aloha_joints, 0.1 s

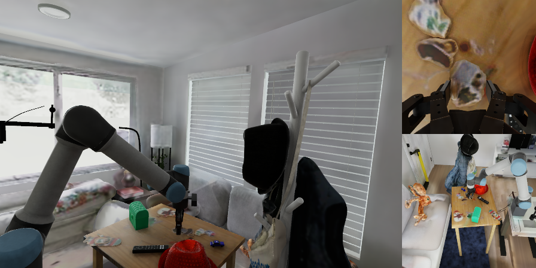R joints -194 -67 106 -130 -90 30, 587 -7 55, 0 0 -100, -69 -73 0, 50. Camera -48 -754 608, 71 70 -10, 71 -70 5
[-3.383, -1.161, 1.853, -2.262, -1.573, 0.515, 0.59]

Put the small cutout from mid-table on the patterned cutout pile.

[-3.346, -1.272, 1.951, -2.250, -1.573, 0.553, 0.59]
